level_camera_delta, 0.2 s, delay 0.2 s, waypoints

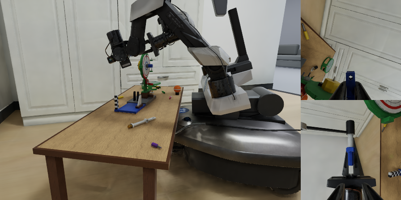R -53 0 949, -91 37 18, 37 93 -4, 28. L -137 33 1009, -7 9 99, -35 -93 6, 12. Camera 600, 0 25 97, 100 0 0

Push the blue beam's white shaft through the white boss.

R501501500499499500501 L507501504503502498488
